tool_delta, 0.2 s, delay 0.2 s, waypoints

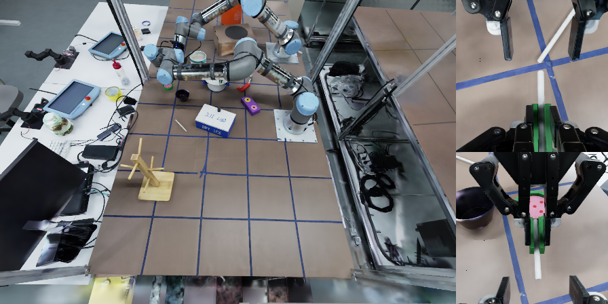R -317 939 1132, -19 70 -68, -96 0 26, 62. L -336 944 1066, 10 91 41, 96 1 -26, 20. Camera 1014, 5 88 47, 100 -5 0

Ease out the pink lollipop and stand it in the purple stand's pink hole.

R481500527500499500463 L487501529499500500480
